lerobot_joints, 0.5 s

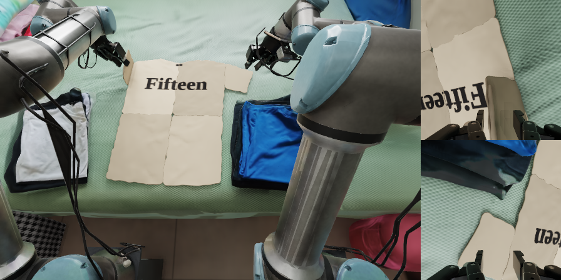R joints 81 -52 84 -120 -63 -21, 720 -145 115, 5 46 -89, -21 87 44, 42. L joints 94 -44 68 -111 -115 23, 747 366 110, -2 -42 -91, 31 86 -40, 42. Camera 60 -10 802, 44 3 -90, 1 -100 -3
{"right_j1.pos": 80.9, "right_j2.pos": -52.4, "right_j3.pos": 83.6, "right_j4.pos": -119.7, "right_j5.pos": -62.6, "right_j6.pos": -20.9, "right_grip.pos": 48, "left_j1.pos": 94.2, "left_j2.pos": -43.7, "left_j3.pos": 67.7, "left_j4.pos": -110.6, "left_j5.pos": -114.7, "left_j6.pos": 23.2, "left_grip.pos": 48}

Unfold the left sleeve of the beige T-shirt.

{"right_j1.pos": 80.9, "right_j2.pos": -52.4, "right_j3.pos": 83.6, "right_j4.pos": -119.7, "right_j5.pos": -62.6, "right_j6.pos": -20.9, "right_grip.pos": 48, "left_j1.pos": 93.7, "left_j2.pos": -44.0, "left_j3.pos": 67.6, "left_j4.pos": -111.4, "left_j5.pos": -105.8, "left_j6.pos": 22.3, "left_grip.pos": 48}
